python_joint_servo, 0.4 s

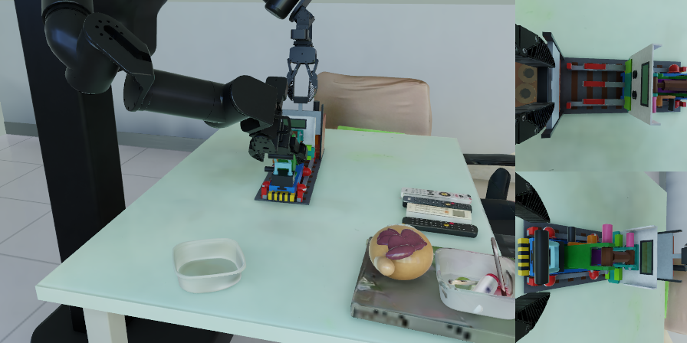R joints -40 -42 69 -92 -23 11 44, 382 -2 136, -4 78 -63, 100 6 0, 85. L joints 77 96 56 -115 20 25 -53, 357 361 208, 2 -25 -97, -100 -7 0, 44. Camera 648 -1114 556, -26 89 -37, 96 28 0
right.servo_j([-0.699, -0.736, 1.199, -1.600, -0.407, 0.194, 0.767])
right.gripper.move(0.085)
left.servo_j([1.343, 1.672, 0.969, -2.002, 0.344, 0.436, -0.931])
left.gripper.move(0.044)

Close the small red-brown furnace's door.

left.servo_j([1.361, 1.692, 0.954, -1.976, 0.353, 0.413, -0.902])
left.gripper.move(0.000)
